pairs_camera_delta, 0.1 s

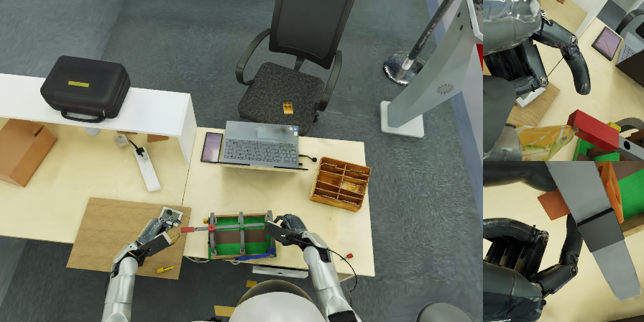R 127 268 1251, -61 37 70, -5 -90 43, 21, tips 28 112 124, 18 141 134, 2 107 74, -19 110 78, -39 109 74. L -223 243 1154, 86 16 49, 7 90 -42, 33, tips 55 -110 116, 59 -150 129, 28 -105 68, 7 -114 72, -12 -119 68. Camera 1320, 1 -46 -89

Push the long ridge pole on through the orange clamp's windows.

R: position x=-3 y=-1 z=-1 rotation rx=+0.0 ry=-0.9 rz=+0.5 grip=-21 thumb thumb_x=+0 thumb_y=+0 thumb_z=+0 index index_x=+0 index_y=+0 index_z=+0 ring ring_x=+0 ring_y=+0 ring_z=+0 | L: position x=+0 y=+0 z=+0 rotation rx=-0.1 ry=-0.1 rz=-0.1 grip=-3 thumb thumb_x=+0 thumb_y=+1 thumb_z=+0 index index_x=+0 index_y=+0 index_z=+0 ring ring_x=+0 ring_y=+0 ring_z=+0 little little_x=+0 little_y=+0 little_z=+0
